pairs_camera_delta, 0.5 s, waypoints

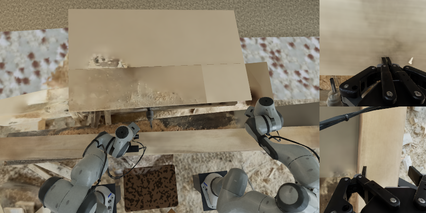R 626 158 1338, 23 55 81, 10 81 -58, 85. L -200 217 1409, -1 24 97, -100 5 -2, 3. Camera 1489, 1 -24 -97

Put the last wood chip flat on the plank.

R: position x=+0 y=+0 z=+0 grip=-1 | L: position x=+0 y=+0 z=-3 rotation rx=+0.3 ry=+0.0 rz=+0.0 grip=+19
